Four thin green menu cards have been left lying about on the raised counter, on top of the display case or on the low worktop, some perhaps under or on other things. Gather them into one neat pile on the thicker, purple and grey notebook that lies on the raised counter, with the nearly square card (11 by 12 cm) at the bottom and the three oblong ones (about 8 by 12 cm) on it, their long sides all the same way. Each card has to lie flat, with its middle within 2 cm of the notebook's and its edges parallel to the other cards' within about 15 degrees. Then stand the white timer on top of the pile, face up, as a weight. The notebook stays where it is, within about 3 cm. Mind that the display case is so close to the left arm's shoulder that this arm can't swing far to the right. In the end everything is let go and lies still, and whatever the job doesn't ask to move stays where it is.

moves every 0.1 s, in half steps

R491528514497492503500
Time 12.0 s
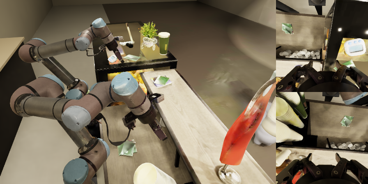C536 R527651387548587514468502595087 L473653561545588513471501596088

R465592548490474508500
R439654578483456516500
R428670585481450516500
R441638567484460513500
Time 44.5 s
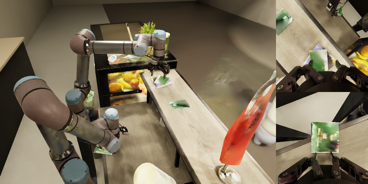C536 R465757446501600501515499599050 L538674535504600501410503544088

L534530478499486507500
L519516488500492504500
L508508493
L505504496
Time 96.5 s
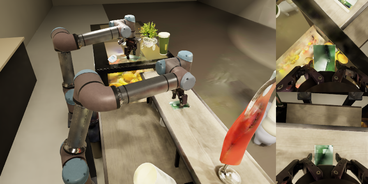C536 R561680469500600500471500596088 L487667604502600500448501414088

L494500502
L494500502
L493500505500498500500
L493500505
L495502504
L496502501
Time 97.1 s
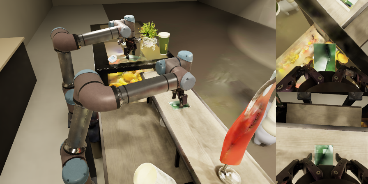C536 R561680469500600500471500596088 L486668605502600500449501414088

hold
L498502501
L498504501
hold
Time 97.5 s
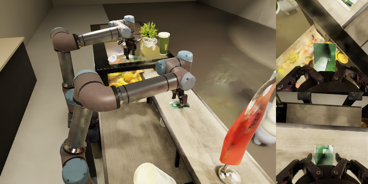C536 R561680469500600500471500596088 L486668605502600500449501414088

L500504500
L500504500
L499504498
L500500500
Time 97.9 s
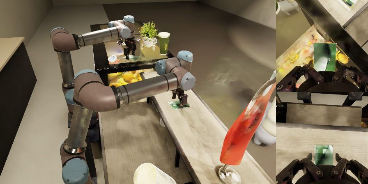C536 R561680469500600500471500596088 L486668605502600501449502414088

hold
L500498500
L500496500
L500494500
L503492501
L503492501
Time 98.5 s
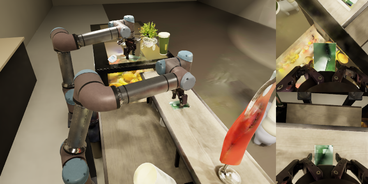C536 R561680469500600500471500596088 L486668605502600501449501414088

L503494501
L503496501
hold
hold
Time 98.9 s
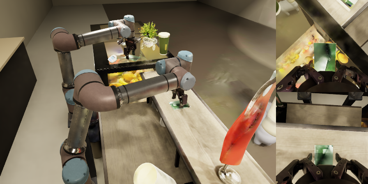C536 R561680469500600500471500596088 L486668605502600501449501414088

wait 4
L499502498
L497504497
L497504497
L497504497
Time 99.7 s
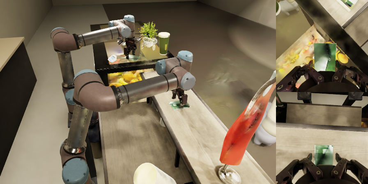C536 R561680469500600500471500596088 L486668605502600500449501414088

hold
hold
hold
hold
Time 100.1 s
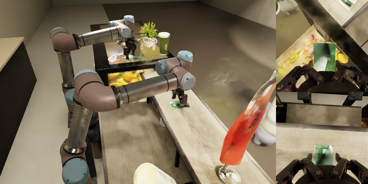C536 R561680469500600500471500596088 L486668605502600500449501414088

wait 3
L502500499500502500494
L502500499500500500494
L502500499500500500460
L500500500500500500460
